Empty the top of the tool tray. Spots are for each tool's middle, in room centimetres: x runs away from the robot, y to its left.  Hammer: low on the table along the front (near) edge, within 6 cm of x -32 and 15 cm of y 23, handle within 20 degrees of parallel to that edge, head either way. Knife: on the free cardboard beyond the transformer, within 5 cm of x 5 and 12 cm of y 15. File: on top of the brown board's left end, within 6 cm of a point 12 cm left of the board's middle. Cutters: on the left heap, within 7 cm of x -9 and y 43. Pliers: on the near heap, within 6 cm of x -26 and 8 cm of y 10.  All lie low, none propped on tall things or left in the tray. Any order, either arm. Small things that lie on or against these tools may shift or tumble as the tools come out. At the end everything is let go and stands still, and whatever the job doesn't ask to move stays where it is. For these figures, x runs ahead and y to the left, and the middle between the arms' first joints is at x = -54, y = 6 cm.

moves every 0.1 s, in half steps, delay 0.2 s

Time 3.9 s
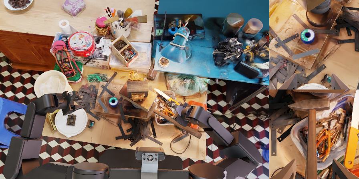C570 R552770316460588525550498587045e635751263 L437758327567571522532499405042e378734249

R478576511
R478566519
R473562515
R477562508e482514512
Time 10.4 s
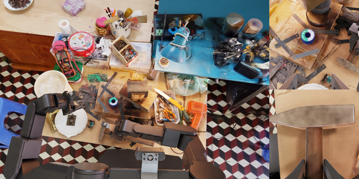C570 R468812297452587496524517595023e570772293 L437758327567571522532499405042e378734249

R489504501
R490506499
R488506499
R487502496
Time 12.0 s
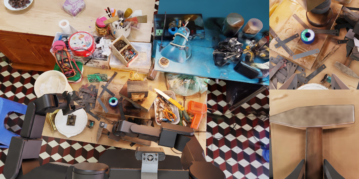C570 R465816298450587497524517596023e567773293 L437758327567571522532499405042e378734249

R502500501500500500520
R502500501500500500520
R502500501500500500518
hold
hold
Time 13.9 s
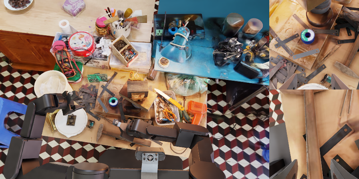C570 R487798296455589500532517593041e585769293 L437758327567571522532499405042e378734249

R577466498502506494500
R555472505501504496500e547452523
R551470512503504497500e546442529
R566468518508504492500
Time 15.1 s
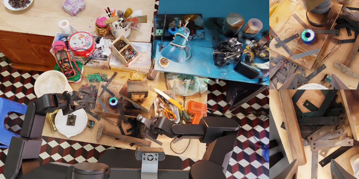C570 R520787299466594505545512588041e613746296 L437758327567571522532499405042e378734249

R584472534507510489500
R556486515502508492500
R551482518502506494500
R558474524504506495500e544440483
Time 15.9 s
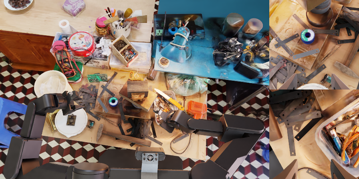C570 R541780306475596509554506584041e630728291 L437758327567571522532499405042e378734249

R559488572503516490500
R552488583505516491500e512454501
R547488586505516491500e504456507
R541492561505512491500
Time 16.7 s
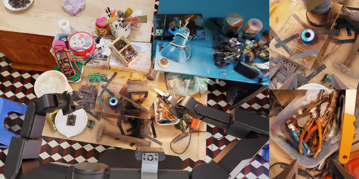C570 R555779325483598512562501578041e634717289 L437758327567571522532499405042e378734249

R525490538503508497500e500468508
R524490527502506494500
R519494522501506496500
R515496521
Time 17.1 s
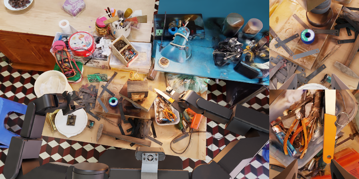C570 R559779331487598513565499576041e634714291 L437758327567571522532499405042e378734249

R514492523501504498500
R516492523501506498500e498476508
R514490523e498474508
R512490518
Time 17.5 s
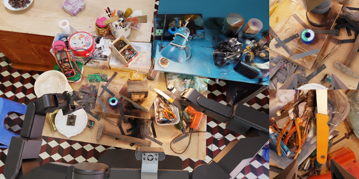C570 R561779334488598513567499575041e634713291 L437758327567571522532499405042e378734249

R507494512
R504494507
R504494507
R503492505
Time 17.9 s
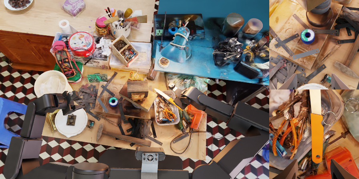C570 R562779336489598513567498574041e633711291 L437758327567571522532499405042e378734249

R502492507
R503494505
R503496503
hold
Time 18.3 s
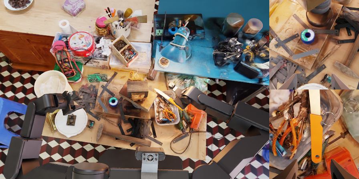C570 R563778336489598513567498574041e633710292 L437758327567571522532499405042e378734249

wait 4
R499520504
R496538507
R496562507
R489572503497500497500
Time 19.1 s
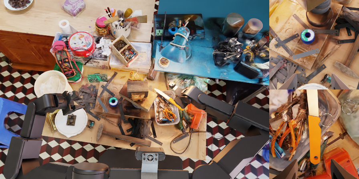C570 R563779337488598515568497573041e633711292 L437758327567571522532499405042e378734249

R490568497
R490554499
R494534498
R495532496
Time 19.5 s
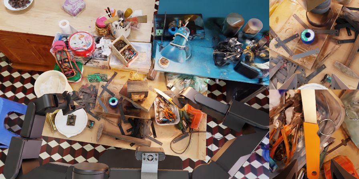C570 R562789340489598514569497573041e630715295 L437758327567571522532499405042e378734249

R493532496
R491534493
R492532492
R493528494
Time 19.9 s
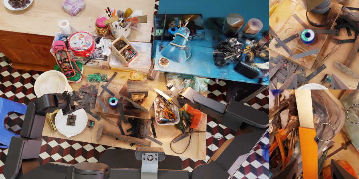C570 R562792341489598514569497572041e629717296 L437758327567571522532499405042e378734249

R493526494
R492526492
R492528492
R492522492
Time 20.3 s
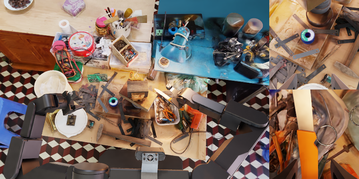C570 R562795341490598514569497572041e628718296 L437758327567571522532499405042e378734249

R494518492
R494512492
R494512492
R492512492
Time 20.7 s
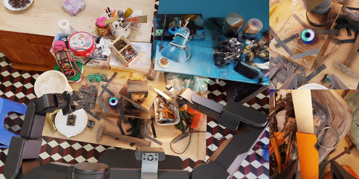C570 R562797341490598514569497572041e628719297 L437758327567571522532499405042e378734249

R492512492
R494510492
R497504495
hold
hold
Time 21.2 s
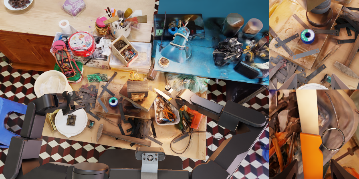C570 R561798340490599513569497573041e627720297 L437758327567571522532499405042e378734249

R499502498500500500460
R499500498500500500460
R498500499500500500473
R500500500500500500478
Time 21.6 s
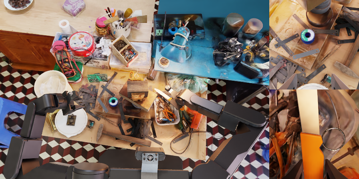C570 R561799340490599513568497573025e627720297 L437758327567571522532499405042e378734249

R500500500500500500478
R498500499500500500478
R506496493 L509500498501502496500
R511490489 L516502494502502494500
R525478470501500502490 L532504488502504486500
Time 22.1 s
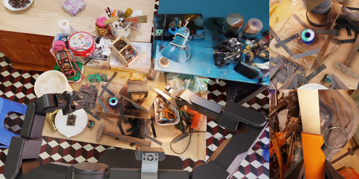C570 R561799340490599513569497573023e628720296 L437758327567571522532500405042e378735249

R539468455503500505490 L549506480502506478500
R538468438504500507490 L559510475503508476500
R522474429505498512490 L559508475502510478500
R508480427505494514490 L547504480503508482500
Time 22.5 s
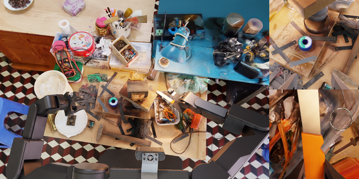C570 R565796334488598514568498573023e632718291 L441758326573564522531497405042e379738248

R508480427505494512490 L545502481502508484500
R508478427506494514490 L548504478503508482500
R502478424506494514490e540494432 L550504478503508482500
R494472430507494519490e536494431 L554506476504508478500
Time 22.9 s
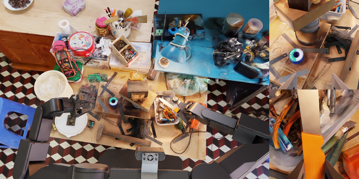C570 R566792321479596518566501575023e640716281 L448759323581555519526495404042e383745247

R478464438511492528490 L559504473504508476500
R470454457514490531490 L564506472503508474500
R468454466514490531490 L566506471503510474500
R461452477514490531490 L564504472505510474500
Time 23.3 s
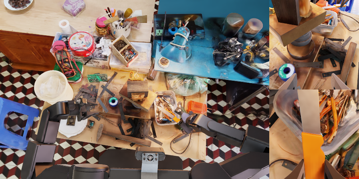C570 R562788309462590521560506580023e646715270 L457760320589543517521494403042e388753246

R463454477514490531490 L564502472505508474500
R463454477516490531490 L562504471504508472500
R465456476515492529490 L562502471504508472500
R463456475515490529490 L559504475503508474500
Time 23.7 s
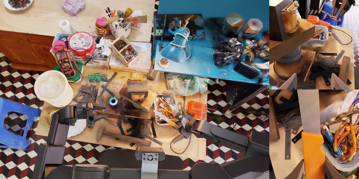C570 R553780303440576526551511585023e648714265 L469761316595527512515493401042e396764245

R461456475514490531490 L559504475503508474500
R465458482514490531490 L559508475501506473500
R467460485514490531490 L558508477499506473500e558544487
R470462496514492531490 L556512478497506472500e558540487
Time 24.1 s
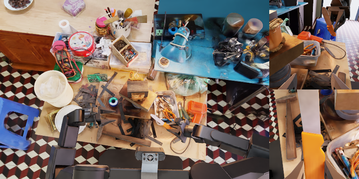C570 R543772298422557527541513590023e648715263 L479761311599511507507495400042e406773244

R469466500514490531490 L554514478499508475500
R469468506516490531490e493530504 L558514477499506475500
R470472510517490530490e490534508 L560514477497506474500
R472472513514492531490 L558512479497508472500
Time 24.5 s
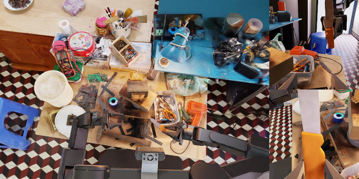C570 R536764295409534524529512595023e648717263 L489762307600494502502497400042e417781242

R469468514516490531490 L557512481497508474500
R472472513515492529490 L557512482497506474500
R476478512512494524490 L551510481496506476500
R483484510510494517490 L539510488495502482500e549514489
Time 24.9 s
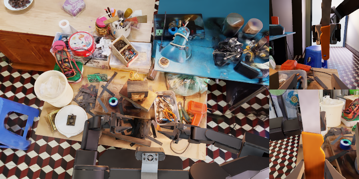C570 R529757295402509518519508598023e646724266 L500763303597477496496499400042e431788241

R485486510508496515490 L530510490497502487500
R489486511508498515490 L522506487497504489500
R489488509507498512490 L525504492497502489500
R492490508506498510490 L523504492497502489500
